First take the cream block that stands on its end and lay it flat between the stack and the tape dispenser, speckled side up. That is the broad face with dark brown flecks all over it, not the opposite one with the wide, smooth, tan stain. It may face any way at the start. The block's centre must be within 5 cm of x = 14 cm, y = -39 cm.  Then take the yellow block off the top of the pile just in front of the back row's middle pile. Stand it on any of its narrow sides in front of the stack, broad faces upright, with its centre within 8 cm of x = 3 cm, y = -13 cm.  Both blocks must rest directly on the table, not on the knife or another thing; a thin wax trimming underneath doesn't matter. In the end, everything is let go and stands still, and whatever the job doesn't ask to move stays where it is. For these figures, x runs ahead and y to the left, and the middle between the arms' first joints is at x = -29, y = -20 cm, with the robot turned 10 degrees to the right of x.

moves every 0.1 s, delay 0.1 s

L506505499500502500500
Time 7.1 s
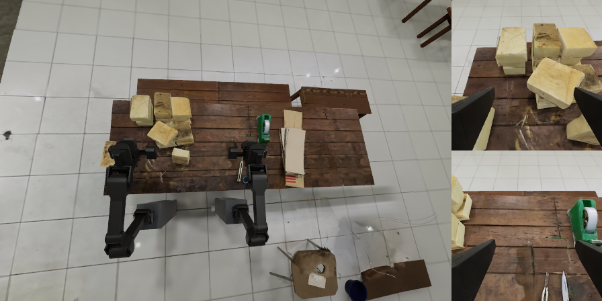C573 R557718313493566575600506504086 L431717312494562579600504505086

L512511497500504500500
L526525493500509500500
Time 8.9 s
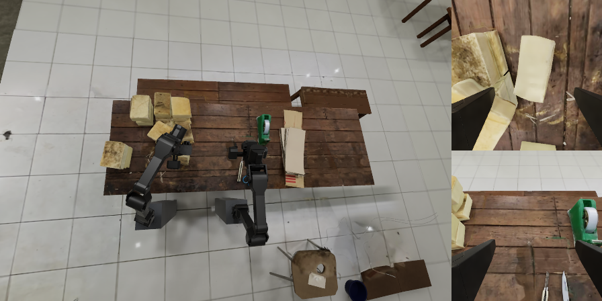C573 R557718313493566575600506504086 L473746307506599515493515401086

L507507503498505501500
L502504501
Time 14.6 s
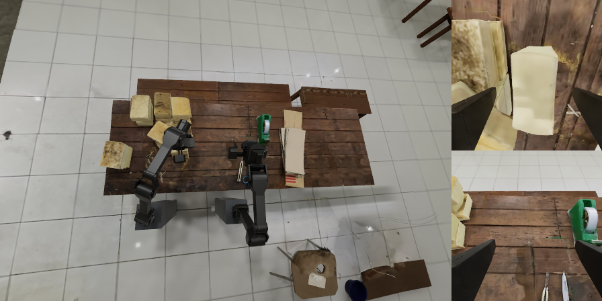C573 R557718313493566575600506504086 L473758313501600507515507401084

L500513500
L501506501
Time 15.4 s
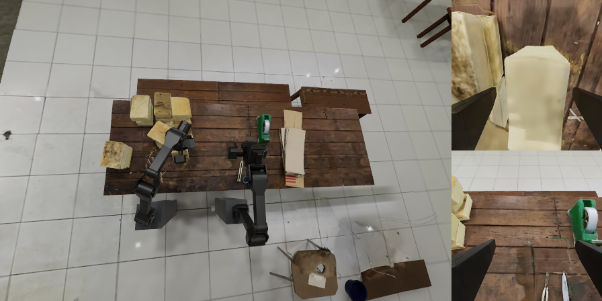C573 R557718313493566575600506504086 L473763313500600505515505401084

L499500500500499500460
L499500500500500500460
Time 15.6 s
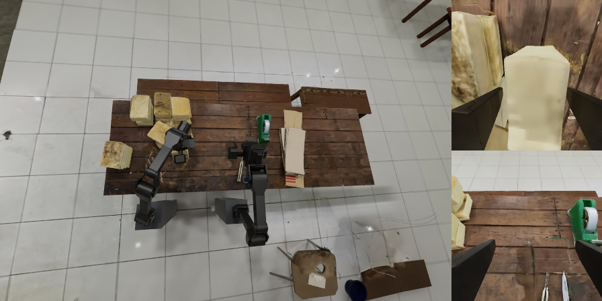C573 R557718313493566575600506504086 L473763313500600506515505401059

L500500500500500500472
L500500500500500500475
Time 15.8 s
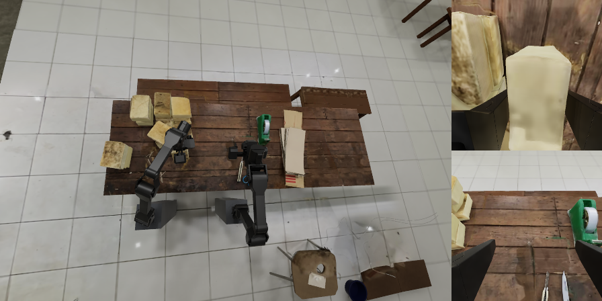C573 R557718313493566575600506504086 L473763313500600506515506401046

L501500500500500500475
L500500500500500500475
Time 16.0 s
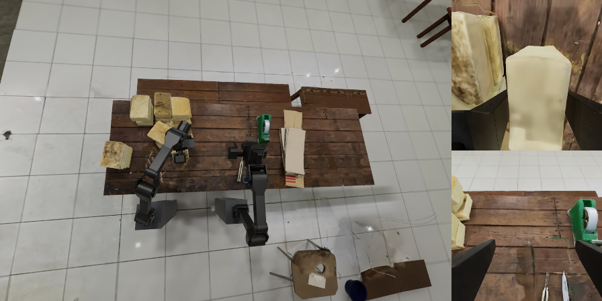C573 R557718313493566575600506504086 L473763313500600506515506401046

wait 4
L500496500
L501492500501499499490
L503483497
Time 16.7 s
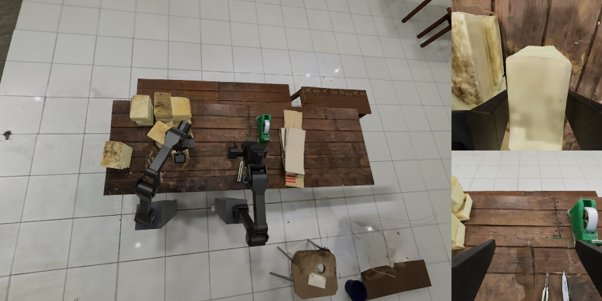C573 R557718313493566575600506504086 L473762313500600505515505401046

L505476495502499499490
L517474494506489498490
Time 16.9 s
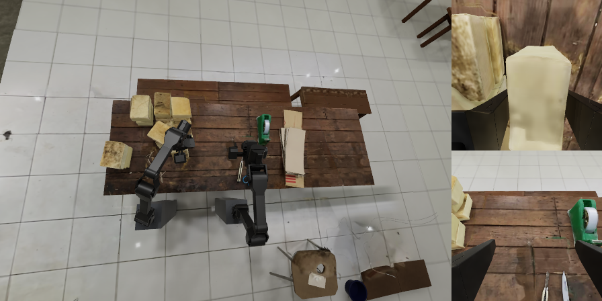C573 R557718313493566575600506504086 L473759313500600506516506401046

L528476495510479496490
L530483498511472493490
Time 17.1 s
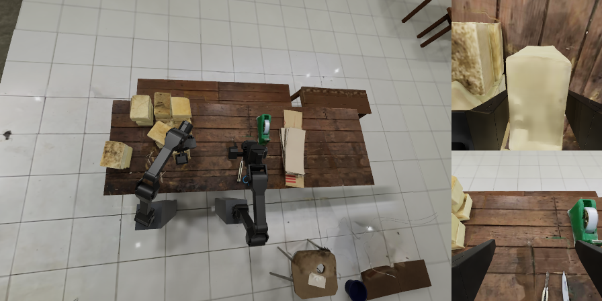C573 R557718313493566575600506504086 L477754311501599510524510403046

L527490502511470491490
L523496504510470490490
